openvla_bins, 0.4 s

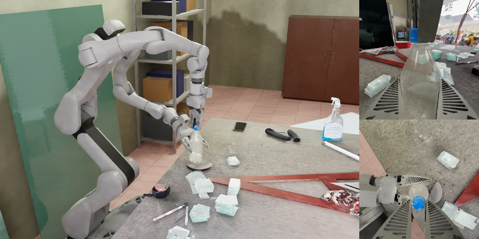R 87 38 1978, -1 94 34, 64 27 -72, 33. L 102 153 1998, 48 53 -70, -87 17 -47, 94. Camera 916, 0 -94 -34

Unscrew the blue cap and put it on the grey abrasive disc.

128 128 127 127 128 128 54 128 128 128 128 128 128 185
